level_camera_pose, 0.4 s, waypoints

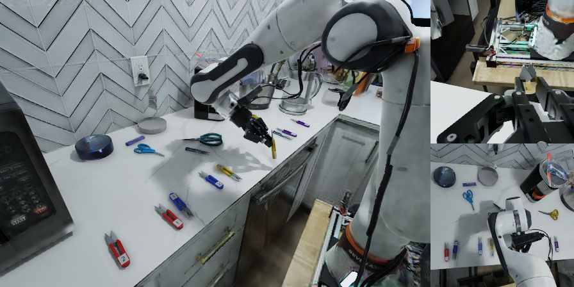R 214 380 627, 77 49 -40, -48 4 -87, 21. Camera 478, 3 53 85, 100 -5 0
R554595407577549460452504413021

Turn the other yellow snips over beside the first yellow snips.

R548607415582536455452500412000
